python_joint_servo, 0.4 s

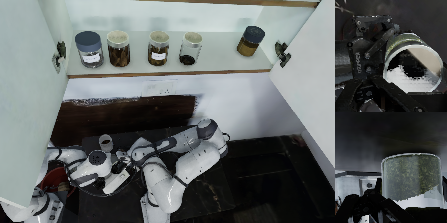R joints 114 -66 -129 -168 -36 152 -107, 85 -31 34, -62 63 -47, -71 -70 0, 80. L joints -51 -19 -28 -164 -15 147 -112, 88 -34 118, 0 0 -100, -70 71 0, 78. Camera -251 -199 1277, 57 -15 -81, -8 -99 12
right.servo_j([1.981, -1.155, -2.260, -2.932, -0.624, 2.660, -1.863])
right.gripper.move(0.080)
left.servo_j([-0.890, -0.332, -0.484, -2.870, -0.263, 2.565, -1.951])
left.gripper.move(0.078)

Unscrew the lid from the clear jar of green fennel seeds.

right.gripper.move(0.063)
left.servo_j([-0.892, -0.328, -0.481, -2.869, -0.259, 2.568, -1.954])
left.gripper.move(0.060)
